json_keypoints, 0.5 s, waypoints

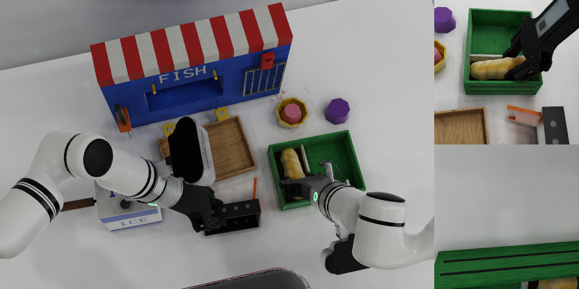R 340 -127 38, 45 9 -89, -2 100 9, 35. L 303 30 76, -15 -50 -85, -99 3 16, 26. Camera 99 70 1032, 32 -6 -95, -19 -98 0
{"right": {"points": [286.5, -137.3, 145.2, 340.9, -154.0, 36.0, 339.9, -99.4, 40.9]}, "left": {"points": [321.0, 90.5, 178.5, 280.6, 30.9, 79.8, 325.7, 29.6, 72.7]}}

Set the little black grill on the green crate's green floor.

{"right": {"points": [285.7, -136.5, 144.4, 341.2, -161.6, 35.2, 339.9, -92.0, 40.9]}, "left": {"points": [320.5, 90.6, 212.8, 286.3, 32.2, 112.2, 319.8, 31.3, 107.1]}}
